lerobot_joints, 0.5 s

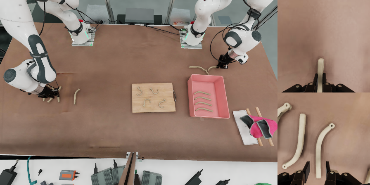R joints 16 30 -25 -119 22 146 137, 580 -616 41, 0 0 -100, -32 95 -1, 35. L joints 25 4 6 -165 -11 168 -51, 288 709 24, 1 0 -100, 100 1 1, 12. Camera 839 27 932, -32 0 -95, -1 100 0
{"right_j1.pos": 16.3, "right_j2.pos": 29.9, "right_j3.pos": -25.2, "right_j4.pos": -118.7, "right_j5.pos": 22.2, "right_j6.pos": 145.5, "right_j7.pos": 137.2, "right_grip.pos": 40, "left_j1.pos": 24.7, "left_j2.pos": 4.3, "left_j3.pos": 5.6, "left_j4.pos": -164.6, "left_j5.pos": -10.7, "left_j6.pos": 168.3, "left_j7.pos": -51.5, "left_grip.pos": 13}

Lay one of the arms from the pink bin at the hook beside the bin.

{"right_j1.pos": 16.3, "right_j2.pos": 29.9, "right_j3.pos": -25.2, "right_j4.pos": -118.7, "right_j5.pos": 22.2, "right_j6.pos": 145.5, "right_j7.pos": 137.2, "right_grip.pos": 40, "left_j1.pos": 24.7, "left_j2.pos": 4.8, "left_j3.pos": 5.6, "left_j4.pos": -164.6, "left_j5.pos": -10.7, "left_j6.pos": 168.7, "left_j7.pos": -51.4, "left_grip.pos": 0}
